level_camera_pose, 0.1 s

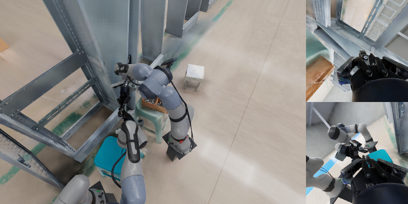R -235 954 568, -6 13 -99, -84 53 12, 13. L -236 958 545, -52 21 83, -53 -84 -13, 41. Camera 1208, 0 84 54, 100 0 0
R441738392494513401416553512013 L441740386448521583447416487041

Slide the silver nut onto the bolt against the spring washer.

R441738392495513401416552512000 L441740386448520583447416487041
